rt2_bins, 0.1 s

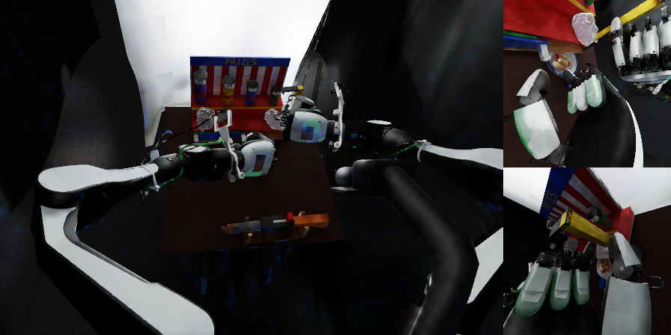R 563 -143 146, 63 8 -77, 10 -99 -2, 28, tips 45 99 68, 47 46 72, 21 76 6, 35 73 -11, 48 72 -25. L 492 -11 64, 51 -5 -86, -9 -100 1, 27, tips 31 -97 73, 31 -43 75, 20 -73 13, 36 -71 1, 49 -73 -16. Camera -34 159 800, 52 -20 -83, -16 -98 13

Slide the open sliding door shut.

0 119 127 129 129 128 127 159 128 128 128 128 128 128 128 128 128 128 128 128 128 128 128 128 128 128 128 128 128 169 128 128 128 128 128 128 128 128 128 128 128 128 128 128 128
